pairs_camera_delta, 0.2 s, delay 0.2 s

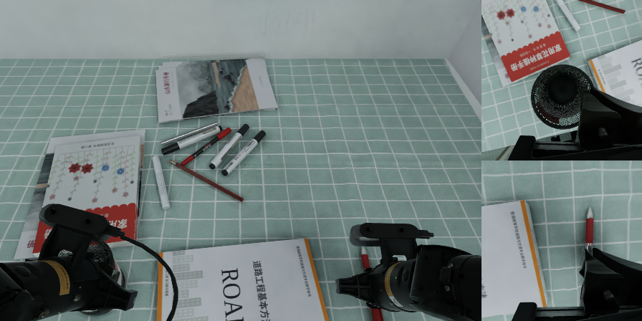R 209 203 547, 2 36 93, 100 3 -3, 9. L -187 165 484, 13 25 96, 96 22 -18, 9. Camera 568, 0 -63 -78

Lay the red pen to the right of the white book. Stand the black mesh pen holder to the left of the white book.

R: position x=+0 y=+0 z=+0 grip=+14 | L: position x=+0 y=+0 z=+0 grip=+28
